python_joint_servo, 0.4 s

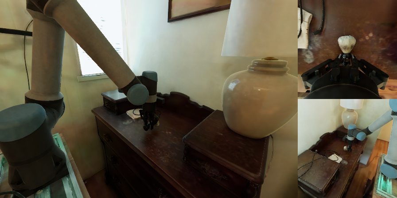R joints -205 -74 127 -142 -90 -28, 465 -68 42, -2 0 -100, 7 -100 -1, 32. Camera 62 -489 427, 65 67 -36, 72 -69 1
arm.servo_j([-3.572, -1.283, 2.212, -2.486, -1.574, -0.496])
arm.gripper.move(0.032)

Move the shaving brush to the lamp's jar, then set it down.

arm.servo_j([-3.569, -1.307, 2.201, -2.459, -1.573, -0.495])
arm.gripper.move(0.000)
